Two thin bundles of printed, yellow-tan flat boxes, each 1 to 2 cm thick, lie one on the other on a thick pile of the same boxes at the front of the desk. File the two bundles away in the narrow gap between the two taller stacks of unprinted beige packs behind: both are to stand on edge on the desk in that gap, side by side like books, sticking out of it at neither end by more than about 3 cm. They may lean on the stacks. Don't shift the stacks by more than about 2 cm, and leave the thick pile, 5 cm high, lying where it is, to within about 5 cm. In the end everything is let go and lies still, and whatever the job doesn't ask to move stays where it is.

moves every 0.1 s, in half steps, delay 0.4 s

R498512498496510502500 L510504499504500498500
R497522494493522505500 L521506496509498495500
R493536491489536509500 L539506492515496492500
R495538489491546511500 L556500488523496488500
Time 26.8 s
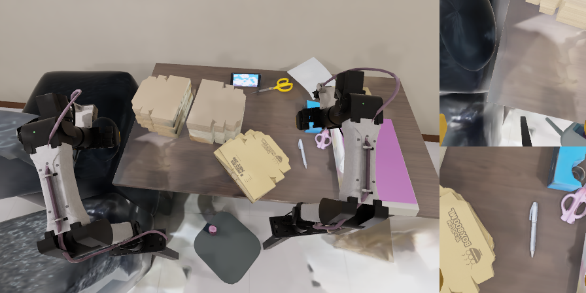C560 R575659363498587549600498508094 L396659348495587549599500510094

R495536489491554511500 L566500485528494487500
R497534488493558511500 L568504483528492483500
R497534490493560509500 L568510483526490481500
R499536490493560509500 L564512483524488480500
R499534490493560509500 L562512482524486480500
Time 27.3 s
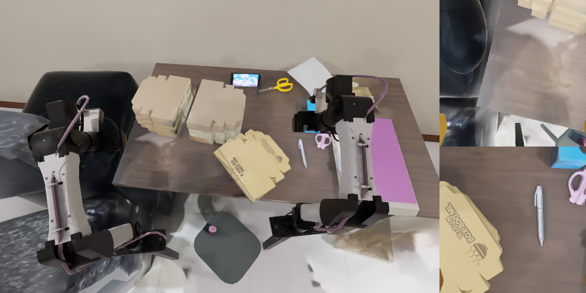C560 R573667361500591541600502494094 L402662347497583555599497510094

R499536492493560511500 L556512484524484482500
R497540494493560511500 L552512483524482482500
R495544493491560511500 L548512485524480482500
R492546495489560511500 L546512485524478482500
R494546495489560509500 L544512487524478482500
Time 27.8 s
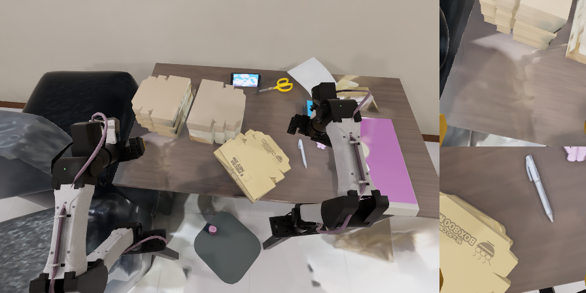C560 R572676358507595530592505462094 L418665345506572570598484508094

R494544495489558509500 L535510490524476484500
R493544493489558509500 L529508491524474484500
R492544495491558509500 L519504494522474486500
R490544495491556509500 L508500497519476490500
R492532499495542508500 L494494499515478494500
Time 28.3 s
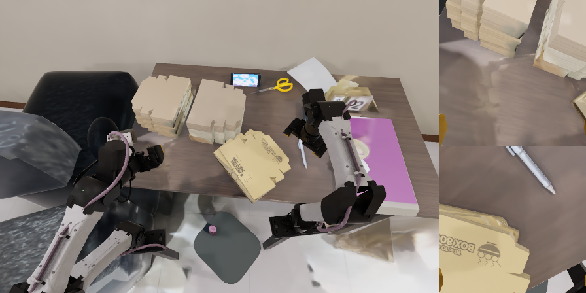C560 R570686355509598517573505432094 L433669341513559580596472505094

R490526499495538508500 L488494501511482495500
R488524499495534508500 L486490502508486497500
R488526499495532510500 L488490501506492497500
R488524501495528508500 L492490501506494499500
R490520501497524508500 L492492501504496498500
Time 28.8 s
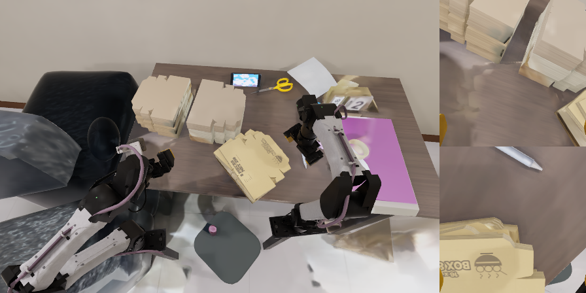C560 R570694353509599506549501413094 L440671339511550586593465509094

R492518501497524506500 L494494499
R492518499497522506500 L496496500
R494518501495522506500
R494514501497516506500
R496508504500512504500
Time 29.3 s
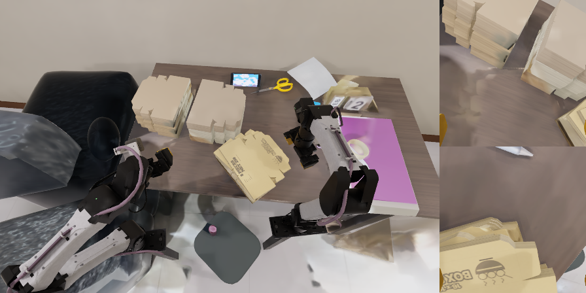C560 R568698352506600500534498406094 L438670340508547588592464511094

R496504504502508502500
R497502506502506502500
R497502506
R497502506
R498502504
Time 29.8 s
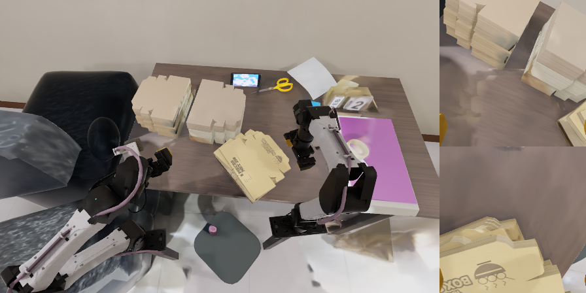C560 R567700351504600497526496403094 L438669340507547588592463512094

hold
hold
hold
hold
R502512498500510500500 L521512494503498490472
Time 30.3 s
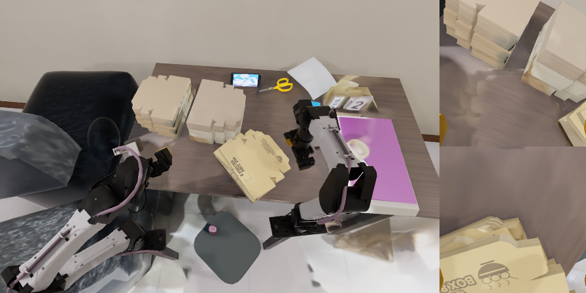C560 R567701351504600498524497403094 L438669340507547588592463512094

R502526496500522500500 L541524490504498480472
R505536492500532500500 L556540484505494470486
R505538490500538500500 L558550482504488466500
R507530491500536500500 L548546485503486468500
R507528493500530500500 L547546489503482468500
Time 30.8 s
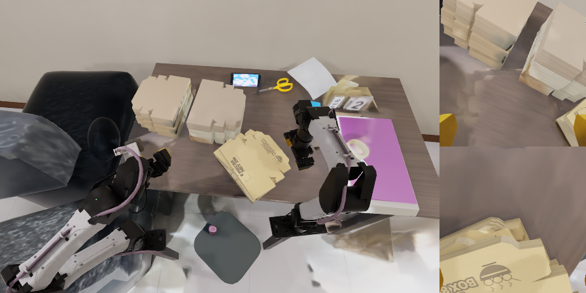C560 R567702352503600498521497402094 L440670339510546588592461510073

R504530496502524500500 L551548489504482466500
R504528496500520500500 L545546489503484470500
R502524498500510500500 L544550487503484468500
R499520506500502500500 L550548485506484466500
R499518506 L546548487503486470500
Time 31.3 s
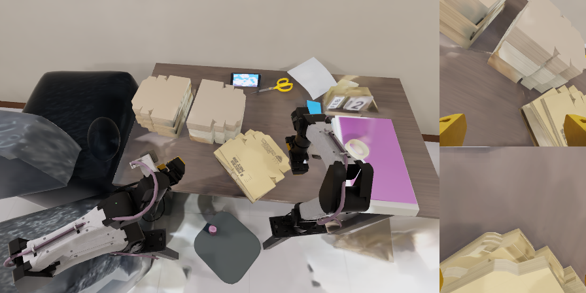C560 R567710351503600497502497400094 L454677335519540590581442509066

R492512517500490500500 L544552485503486472500
R485506529502480498500 L548552485503486468500
R484502533502478498500 L544546485505488472500
R477492544506470499500 L542550484505486472500
R476484558510466499500 L546550483505486470500
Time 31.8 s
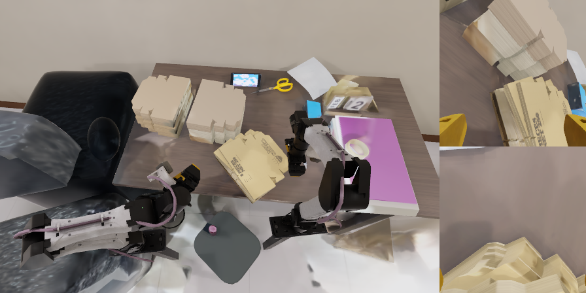C560 R567716352503600497497497400094 L467686332523533591565425511066

R478482560512466499500 L542548484505488474500
R479484562512470499500 L540552484505488474500
R480488560512470501500 L544554485505488472500
R480488556514474501500 L538552486504490478500
R483488548512478501500 L529552493504492480500
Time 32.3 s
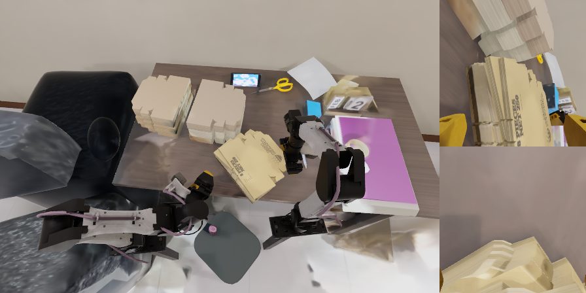C560 R564719355503600494510494401094 L480694329526525593545411511066

R483486544512482501500 L522542500506492483500
R485486543512486501500 L516546502503494488500
R486486539512486501500 L512544501502494496500
R486486537512488501500 L506532499
R488486535512490501500 L506526501502496498500
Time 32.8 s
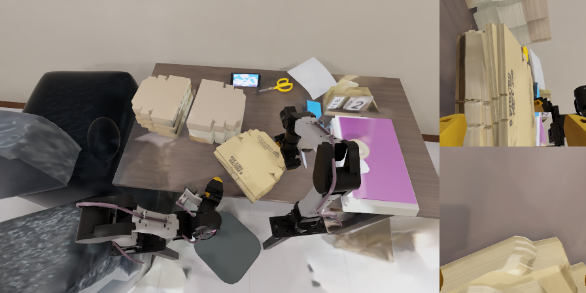C560 R562720360503600495522495403094 L490703327526516595524403510066

R488484533512492501500 L508518501503498494500
R488484533512492501500 L508522501502498496500
R488484533512492501500 L508524503
R489484531510492501500 L506524505502498500500
R491486523508494501500 L508520505
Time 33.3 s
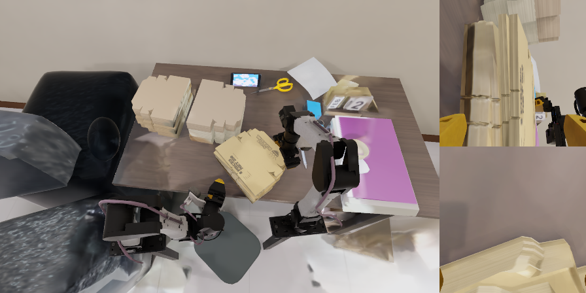C560 R562720361503600496525495403094 L492709328525513596517402509066

R497488512 L506516505502498502500
R499492506 L506512503
R500494502 L506506503
L504504502
L504504502
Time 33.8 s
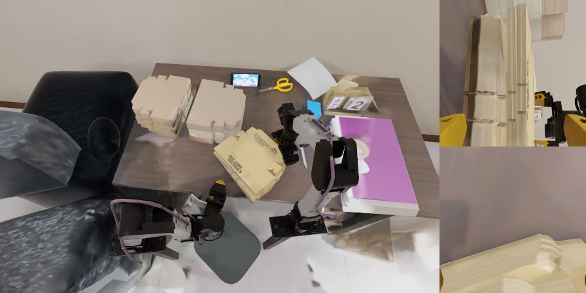C560 R560720365503600500528499404094 L494713328525512596513401509066

L504504502
L502504502
hold
hold
hold
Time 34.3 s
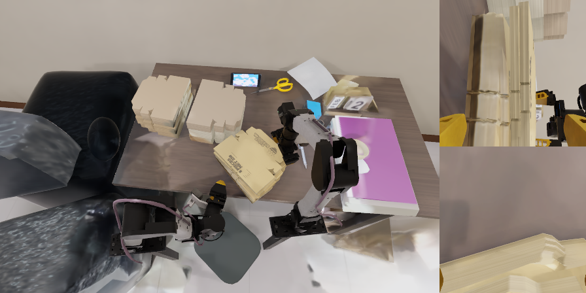C560 R560719366503600501529500404094 L494714328525512596513401509066

hold
R495500493498500502500 L504500502
R489502489496498504500 L508502505
R478502480491496507500 L511502509500500498500
R467502470487494511500 L513504511502500496500
